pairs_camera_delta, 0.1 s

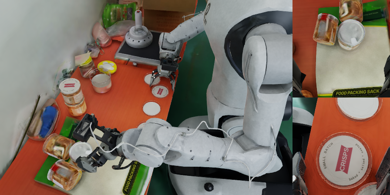R 74 -41 1177, -18 98 -10, -98 -18 2, 107. L -169 153 738, -77 17 62, 34 -71 62, 120. Camera 892, 0 -65 -76

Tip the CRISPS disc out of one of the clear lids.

R: position x=-5 y=+3 z=+4 rotation rx=+0.2 ry=-6.5 rz=-6.7 grip=-1
